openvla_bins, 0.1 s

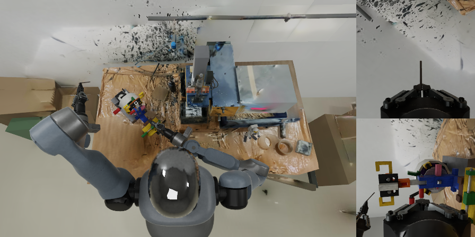R -165 13 1132, -80 -49 34, 11 44 89, 0. L -477 -166 981, -19 -88 44, -73 42 54, 4. Camera 1283, -1 -36 -93

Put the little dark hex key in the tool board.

128 128 128 128 128 128 0 132 127 126 128 125 134 0
